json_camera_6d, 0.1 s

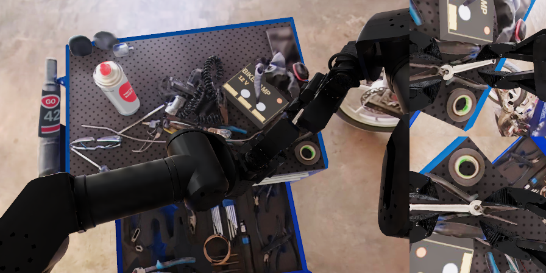R 242 -42 771, -13 36 92, -81 -57 11, 21. L 181 25 756, 50 -20 84, 66 72 -21, 30. Camera 761, -2 -27 -96
{"right": {"position": [0.242, -0.042, 0.771], "rotation": [-0.570, 0.735, -0.367, -0.812, -0.573, 0.113], "gripper": 0.021}, "left": {"position": [0.181, 0.025, 0.756], "rotation": [0.567, -0.659, -0.494, 0.656, 0.724, -0.213], "gripper": 0.030}}

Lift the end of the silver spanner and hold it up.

{"right": {"position": [0.244, -0.039, 0.781], "rotation": [-0.571, 0.735, -0.366, -0.812, -0.571, 0.119], "gripper": 0.019}, "left": {"position": [0.182, 0.028, 0.768], "rotation": [0.563, -0.663, -0.493, 0.658, 0.720, -0.218], "gripper": 0.029}}
